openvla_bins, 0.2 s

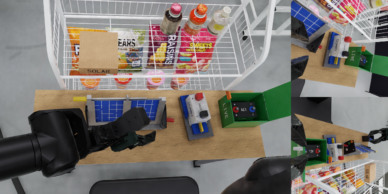R 536 7 823, -88 21 42, -7 -95 32, 30. L 16 92 799, 58 -4 81, 41 88 -25, 32. Camera 854, 14 -32 -94

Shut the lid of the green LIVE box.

132 128 131 129 126 130 86 128 128 128 128 128 128 92
